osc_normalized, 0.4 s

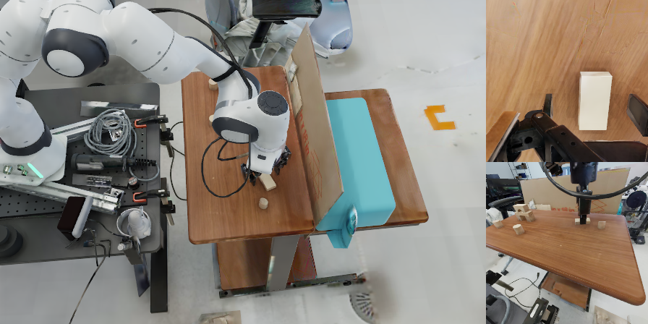R 646 -102 22, -1 -1 -100, 91 41 -1, 75. Camera 550 -757 1226, 3 51 -86, 100 -5 0

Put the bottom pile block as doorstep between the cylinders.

[-0.003, -0.002, -0.003, 0.007, -0.007, -0.003, 0.69]
